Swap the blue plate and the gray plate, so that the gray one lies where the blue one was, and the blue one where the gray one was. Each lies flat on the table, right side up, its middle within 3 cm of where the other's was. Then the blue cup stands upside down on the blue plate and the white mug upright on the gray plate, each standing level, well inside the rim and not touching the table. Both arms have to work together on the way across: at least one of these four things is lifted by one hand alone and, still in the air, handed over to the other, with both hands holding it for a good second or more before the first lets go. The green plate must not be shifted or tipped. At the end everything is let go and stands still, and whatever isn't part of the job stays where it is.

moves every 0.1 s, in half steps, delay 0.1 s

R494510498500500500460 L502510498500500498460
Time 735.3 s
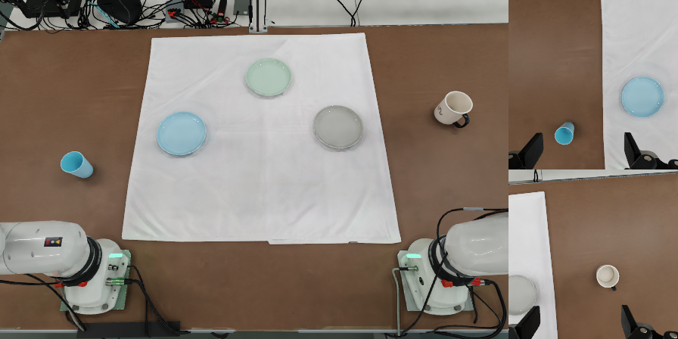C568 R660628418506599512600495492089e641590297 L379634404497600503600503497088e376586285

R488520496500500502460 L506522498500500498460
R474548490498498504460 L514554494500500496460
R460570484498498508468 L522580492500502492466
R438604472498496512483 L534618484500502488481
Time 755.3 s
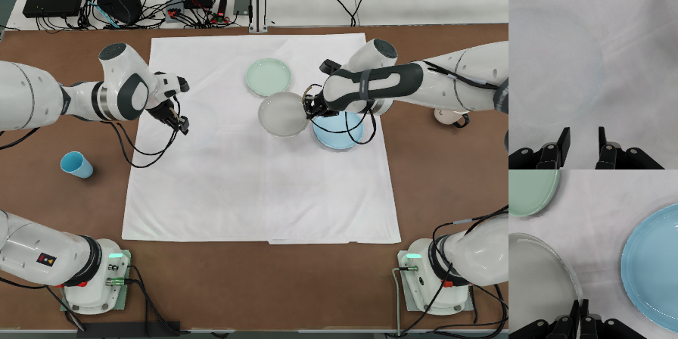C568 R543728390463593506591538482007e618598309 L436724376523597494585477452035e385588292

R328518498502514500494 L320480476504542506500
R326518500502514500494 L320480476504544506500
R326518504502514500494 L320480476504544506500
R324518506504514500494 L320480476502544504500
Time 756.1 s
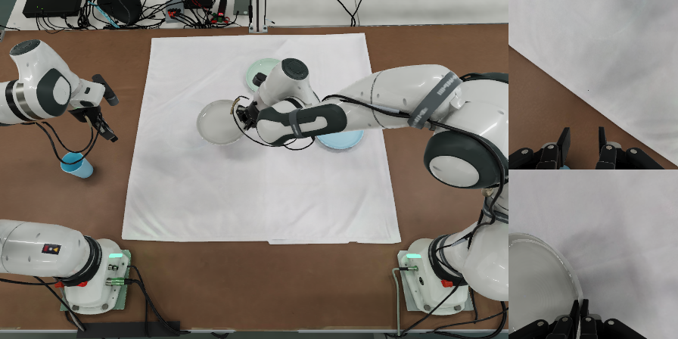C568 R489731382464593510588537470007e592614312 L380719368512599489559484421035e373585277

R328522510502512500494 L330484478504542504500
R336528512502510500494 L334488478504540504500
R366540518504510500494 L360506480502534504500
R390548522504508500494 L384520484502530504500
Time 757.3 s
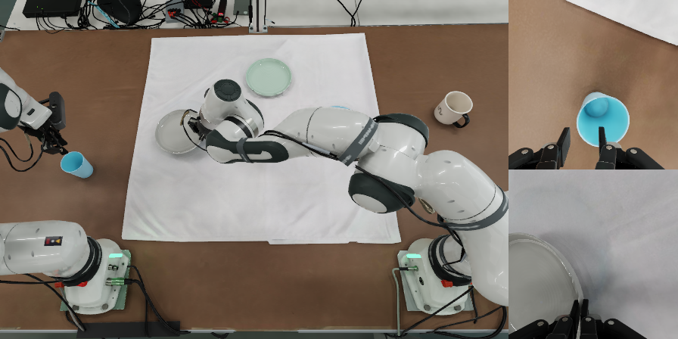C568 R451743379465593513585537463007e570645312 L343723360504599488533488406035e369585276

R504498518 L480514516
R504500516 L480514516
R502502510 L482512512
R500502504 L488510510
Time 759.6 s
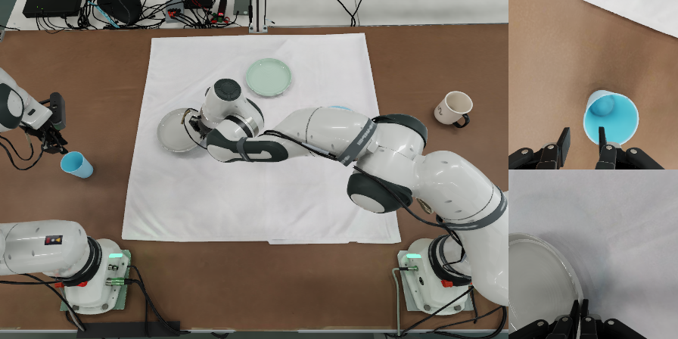C568 R452744381466593514585537463007e570646312 L341726362504599488532488406035e369586280

R490530506 L504564500
R492524506 L502566500
R492514506 L502560502
R492506506 L500550502
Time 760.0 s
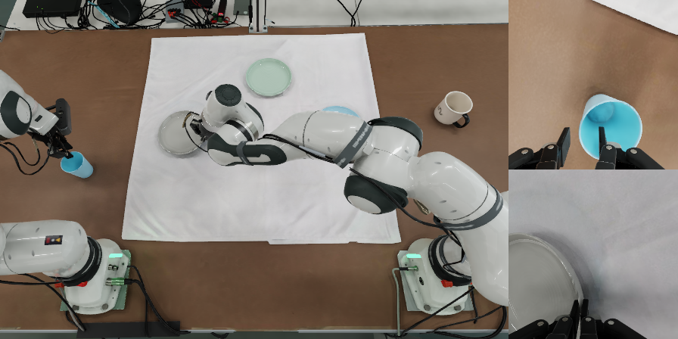C568 R452749381466593514585537463007e569649312 L342733361505599488532487406035e368586285

R496496504502500502530 L500538504
R498492502502502502530 L500528506
R504478500502502502530 L502520506
R512466496502500500517 L502516506
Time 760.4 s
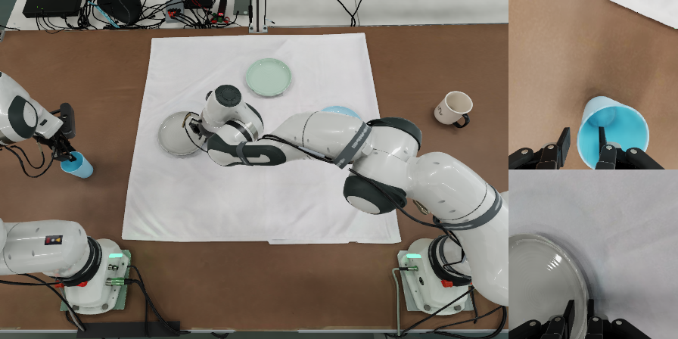C568 R451749382465592515585538463025e569649312 L342737360504599488533487406035e368587289

R526444492500500502505 L502512506502502502464
R542424490 L502512506502502502464
R566404494498496508500 L500510506502502502464
R584390500496492514500 L500508506502502502479
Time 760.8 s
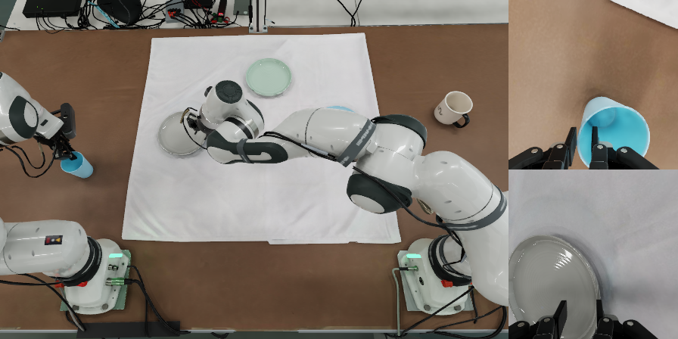C568 R451741382463591517583541463037e571644312 L342737360504599488532487406013e368587289

R608380514492486526540 L500494504502502502494
R622376520486480536540 L500480506502502502494
R624384524486476540540 L500456506502502502494
R620394524488476540539 L500434504
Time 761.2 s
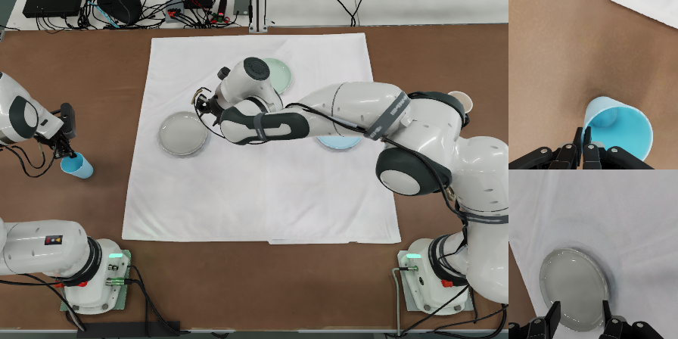C568 R460724389449585513578551465057e582628317 L342737361504599488532487406006e368587289

R596418512492480534527 L500418502
R572440498496484526514 L500412500
R542470482498490516500 L498426496
R520488468500492510500 L494442494
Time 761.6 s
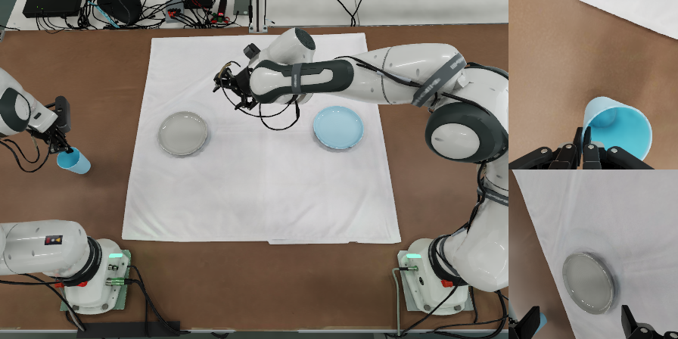C568 R474710397435576504571563468089e599618325 L343729362506599489532487406006e369586283

R508496464500494506500 L492462492
R504498466502494504500 L490478492498500506494
R508496474 L490486492498500506494
R510496478 L488488492498500506494
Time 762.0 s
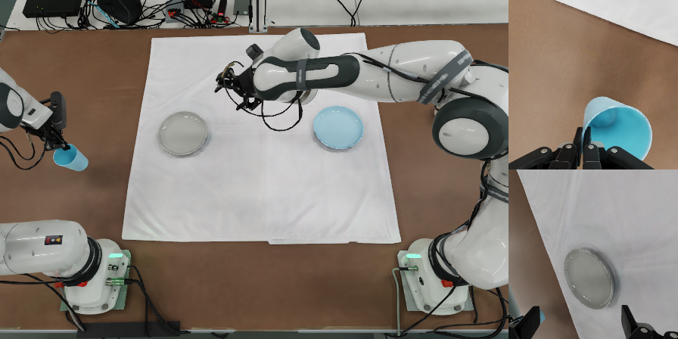C568 R475710395433574503570564468089e602617326 L344725362506599490531488406006e369585278

R512496482 L488488492498500506494
R512496488 L488488492498500506494
R508496494 L490488494
R504498498 L494488496
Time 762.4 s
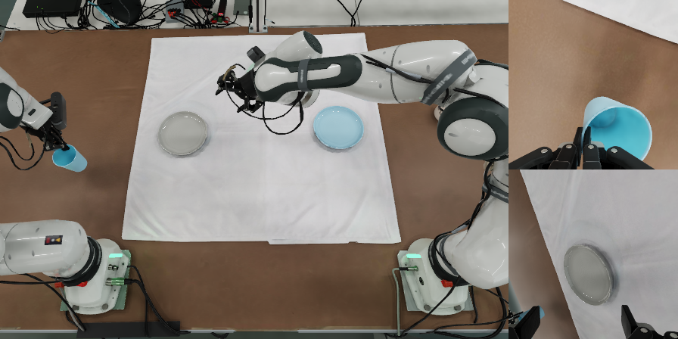C568 R476709393432574502570565470089e603616325 L343724361505599489531488406006e369585278

L496490498
L498494500
R496502502
R496502502
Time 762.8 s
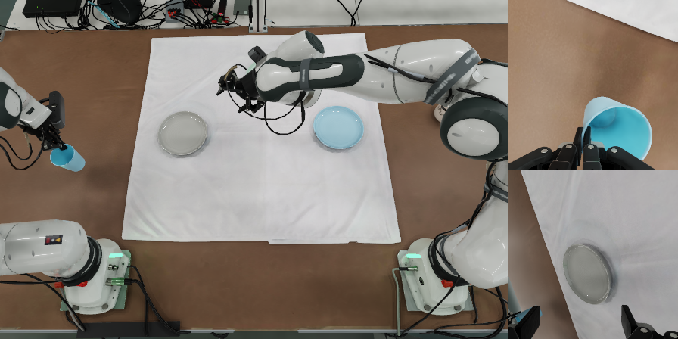C568 R477709392433574502570565470089e603615324 L342723361504599489531488406006e369585276

R496502502 L498504498
R496502502 L498504498
R496502502
R496502502
R496502502 L502504500
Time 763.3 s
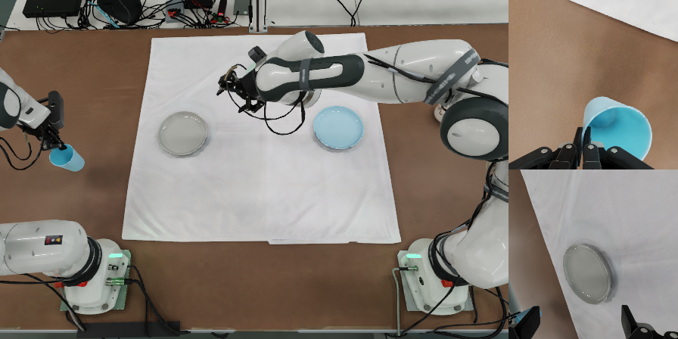C568 R477709392433574502570565470089e603615324 L342723361504599489532488406005e369585276

R496502502 L502504500
R496502502 L502504500
R496502502 L502504500
R502492508498500504500 L512500504498498496494
R510484512498498508500 L524498508496496492494
R528460526496494518500 L554488520494492482494
R548440538494490526500 L582480534490486470494
R574414550492484536500 L620468554486482456494
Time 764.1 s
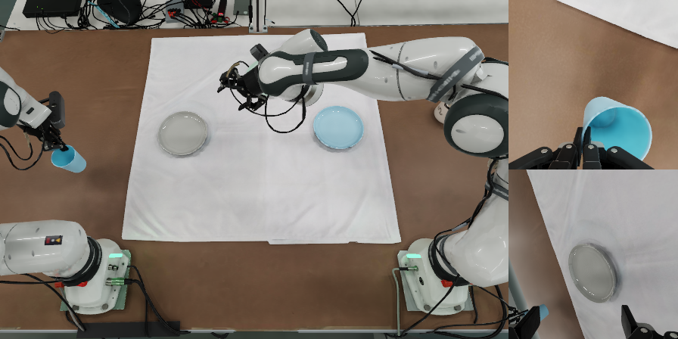C568 R477706394428570501566569471089e607615326 L345722360508599487533485407005e369585276

R594396558490480544500 L642462568484480446494
R608380562490478550500 L658460578482478440494
R612374564488476554500 L662462584480476438494
R602378558490476552500 L666464586478476436494
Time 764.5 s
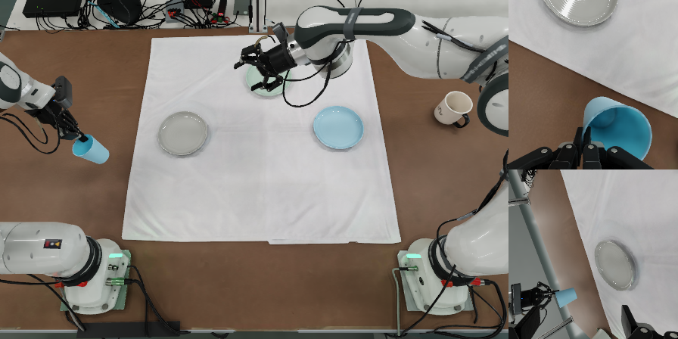C568 R491690405415551492552581472089e622614331 L366715366535592482538468413005e369586281

R588384556490478550500 L666466588478476436494
R562406546490482542500 L668466590478474434494
R542426536492484536500 L670466590480474434494
R518454520494488524500 L670464590480474434494
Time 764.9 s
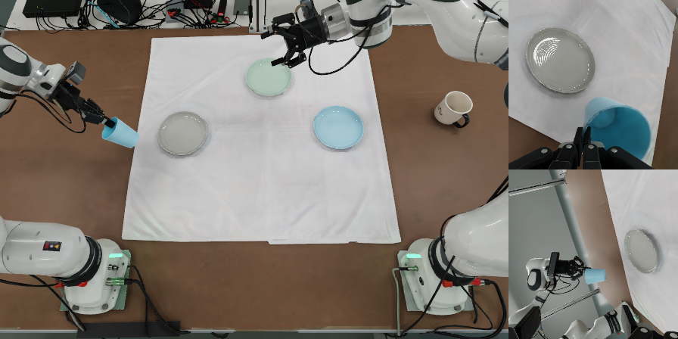C568 R507673414406529481534590473089e635615335 L391707375565573479536446424005e371588293

R504472510494492516500 L670462590480474436494
R496486500496494508500 L670460590480472436494
R494492494496496504500 L670460590480472436494
R496496492 L670460588478470436494
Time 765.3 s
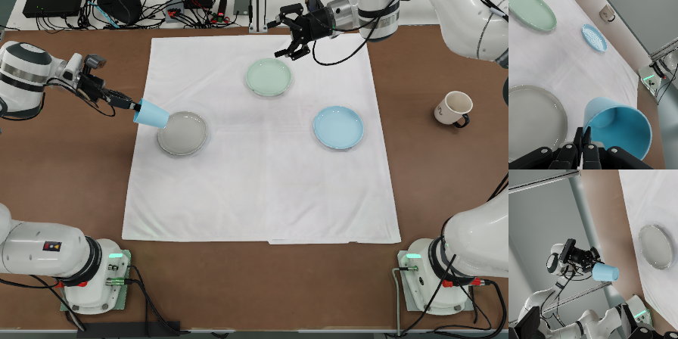C568 R509669417405521478527592473089e638619338 L416700384587545483524429434005e373592305

R498498492 L670460588476470434494
R498500492 L668458588476470434494
R498500494 L668460588476470434494
R496500494 L664460588476470436494
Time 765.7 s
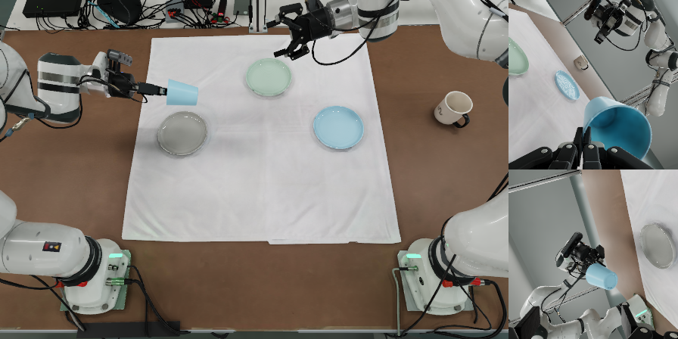C568 R509668416405520478526593473089e638619338 L442692394599513493507416445005e376597315

R492502494 L664462588476470436494
R480506494 L646466582478472442494
R468508492 L630472576480474448494
R456510490 L596480568484478458494
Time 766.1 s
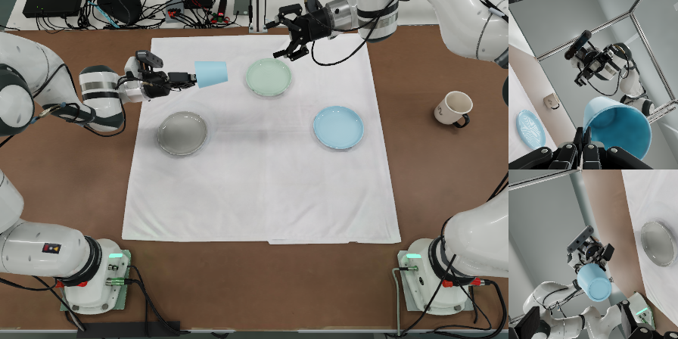C568 R508668415405520477526593472089e637619339 L466685402598482506487412455005e381603324

R448514492 L570486560488482466494
R450512496 L540494550494486478494
R456512500 L518498542496488486494
R470508504 L506502536498490492494
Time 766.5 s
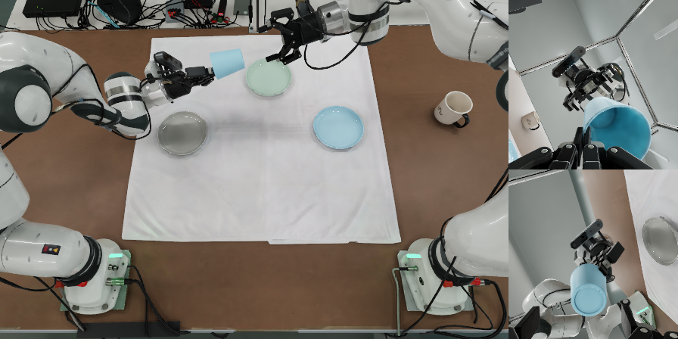C568 R502669413405519475526593472089e635620339 L477682406594469513476412459005e384608330

R482506508 L502502532498490494494
R490504510 L502502530498490494494
R492504510 L502504528498490494494
R492504506 L504506522498492496494
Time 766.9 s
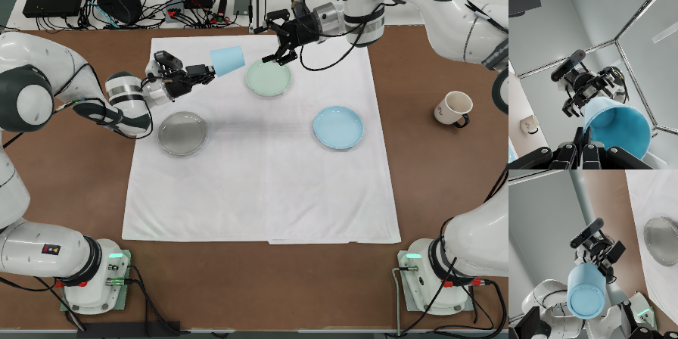C568 R500670413405519476526593472089e634621340 L477682408593467514476412459005e385609330

R494504504 L506506514
R496504502 L504506508
L502504504
hold
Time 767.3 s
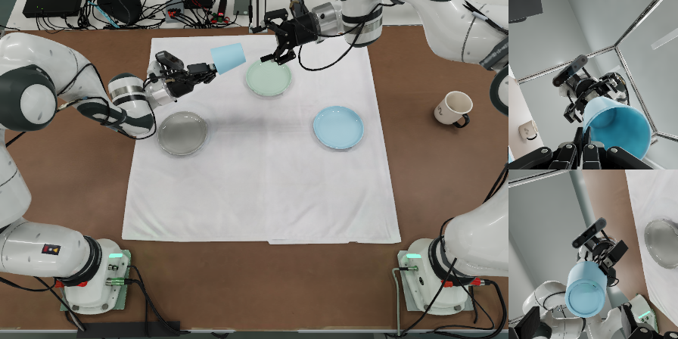C568 R499670413405519477526593472089e633622340 L478683410592466517475412460005e385611332

hold
hold
hold
hold
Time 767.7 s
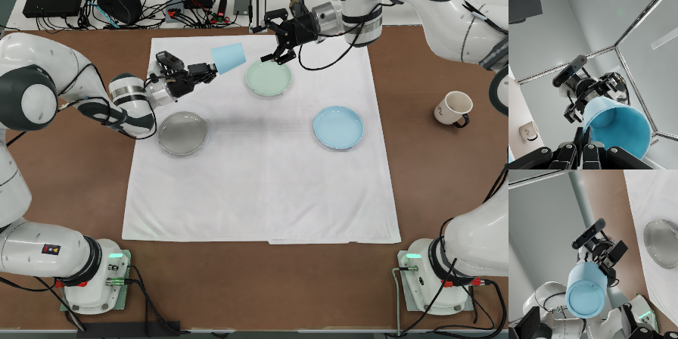C568 R499670414405520477526592471089e633622340 L478683411592466517475412459005e385611332

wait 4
R498502496
R494502494
R484504490
R474506488
R460510486
R450512488
R446512490
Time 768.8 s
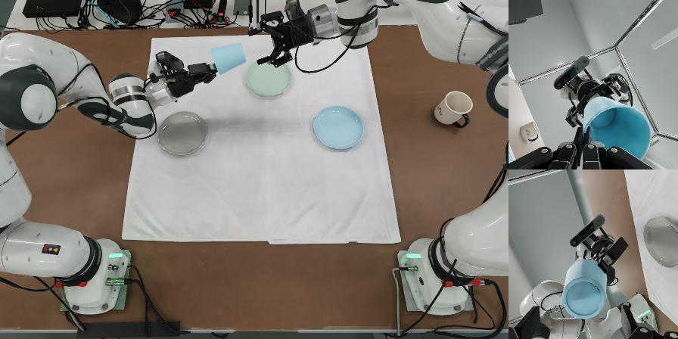C568 R495671411405521476527592472089e631622340 L478683411592466517475412459005e385611332

R444514492
R452512496
R458510500
R470508504
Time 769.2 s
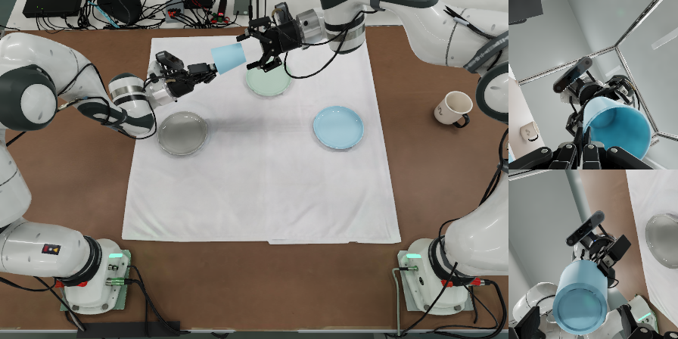C568 R487673408405521476528592472089e627623341 L478683411592466517475412459005e385611332

R480504508
R490502510
R496502510
R498502510
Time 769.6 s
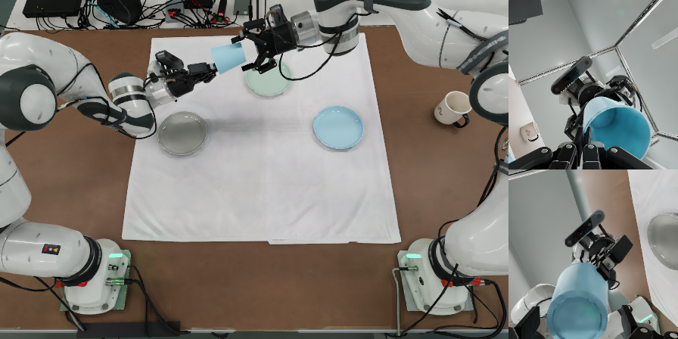C568 R484673408405521476527592472089e625625341 L478683411592466517476412459005e385611332

R498502508
R496502506
R496500504
hold
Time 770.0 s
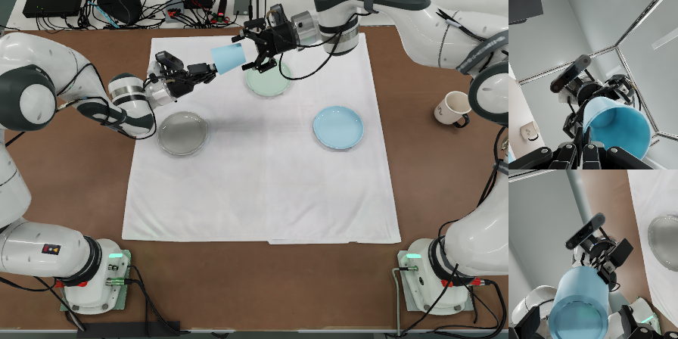C568 R485674409405521476527592472089e625625341 L478683411592466517476412459005e385611332

hold
hold
hold
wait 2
R502498498500500502460
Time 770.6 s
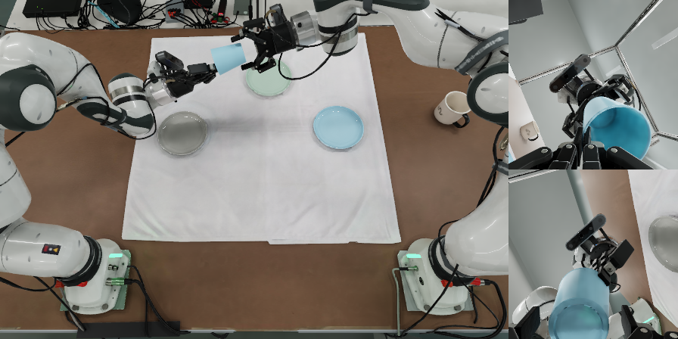C568 R484674409405520477527592472089e625626342 L478683411592466517476412459005e385610332

R502498498500500502460
R502498498500500502460
R502500498500500502460
R502500498500498502460
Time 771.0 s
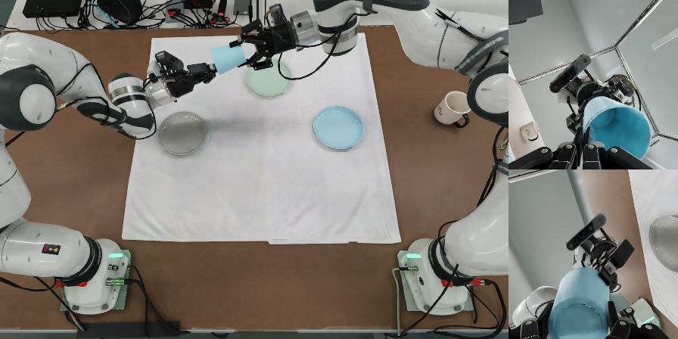C568 R484673409405520477527592472062e625626342 L478683411592466518476412459005e385610332

R502500498500498502460
R502500498500500502460
hold
hold
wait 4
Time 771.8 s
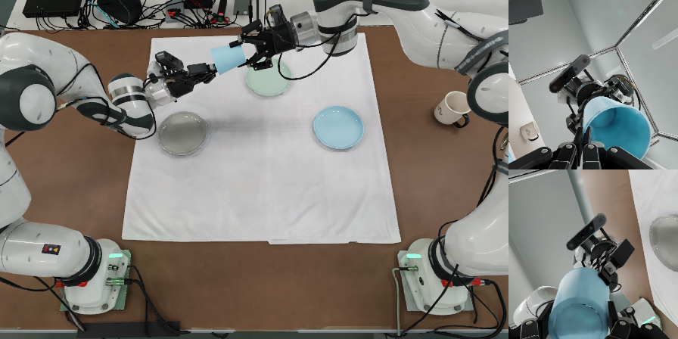C568 R484674409405520477526592471062e625626342 L478683411592466518476412459005e385610332

hold
hold
hold
hold
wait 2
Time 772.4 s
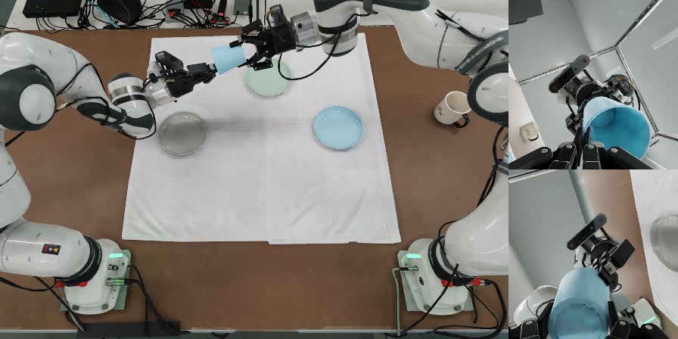C568 R484673409405519477526592472062e625626342 L478683411592466518476412459005e385610331

hold
hold
hold
L500500502500500500530
L500500500500500500530
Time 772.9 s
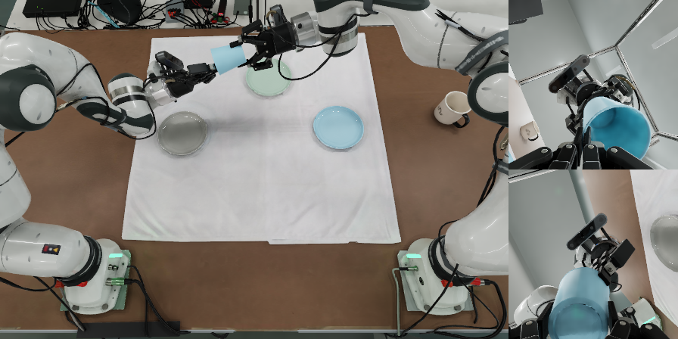C568 R484674409405519477525592472062e625626342 L478683410592466517476412459005e385610331

L498500500500500500530
L496502500500500500520
L488504498500500500508
L478508496
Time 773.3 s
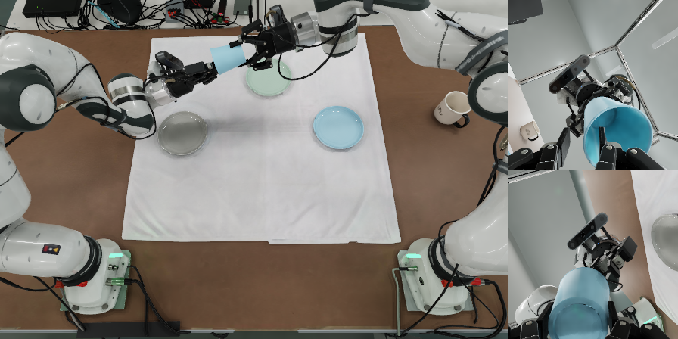C568 R484673409405519477525592471062e625626342 L478683410592466517476412459035e385610332

L456516492
L436524488
R514508498504498492490 L420528484
R528516496506496488490 L412530480
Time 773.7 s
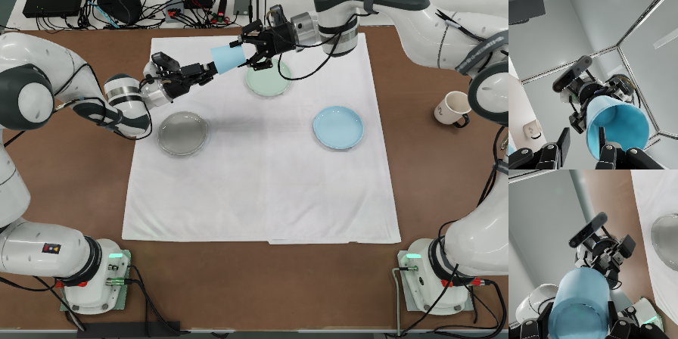C568 R484673409405519477525592471062e625626342 L473685410593467517477412459035e383610332

R558532490510494474490 L420528480
R584550484516492464490 L432526480
R620568476520488448490 L456518484
R646578468522486438490 L474514486
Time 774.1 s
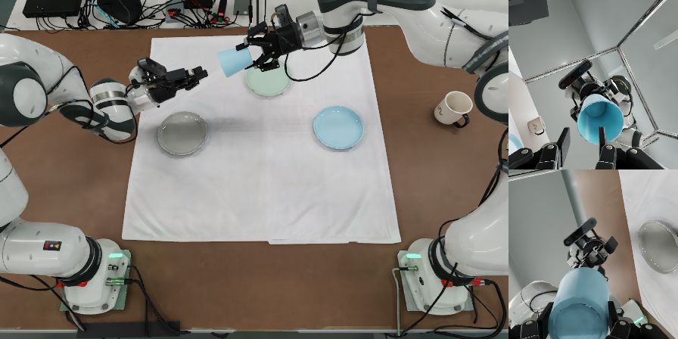C568 R491677409407528477533591477062e627622339 L462688409593468518477411460035e379610332

R666584464522486430490 L488510490
R674586462524488426490 L492508490
R678588460524488424490 L492508492
R676588458526488424490 L494508492
